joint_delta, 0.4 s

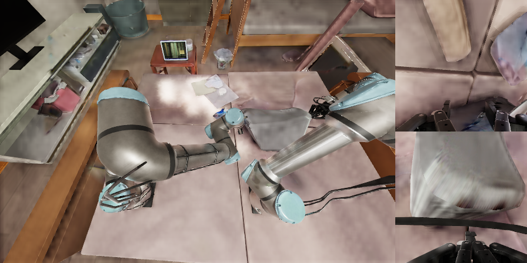R joints 39 -51 73 -86 -84 36, 508 -732 84, -19 39 -90, 98 8 -17, 1. L joints 23 -55 97 -161 -81 16, 448 -262 78, 33 -39 -86, 94 22 26, 57. Camera 69 -1 766, 42 4 -91, 4 -100 -2

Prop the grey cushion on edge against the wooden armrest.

R506490525484503505499 L497516481503501497499
